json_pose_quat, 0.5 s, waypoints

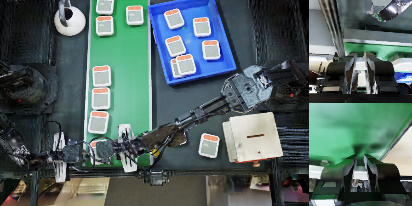R -239 139 56, -6 57 -82, -99 -13 -2, 11. L -255 241 67, 6 -61 -79, 99 11 -1, 10. Camera -304 11 989, 24 -1 -97, -2 -100 0
{"right": {"position": [-0.239, 0.139, 0.056], "rotation": [0.205, -0.718, 0.628, 0.221], "gripper": 0.011}, "left": {"position": [-0.255, 0.241, 0.067], "rotation": [0.238, 0.629, 0.706, -0.223], "gripper": 0.010}}

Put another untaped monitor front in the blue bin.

{"right": {"position": [-0.242, 0.142, 0.061], "rotation": [0.206, -0.714, 0.629, 0.230]}, "left": {"position": [-0.250, 0.242, 0.063], "rotation": [0.242, 0.631, 0.705, -0.217]}}
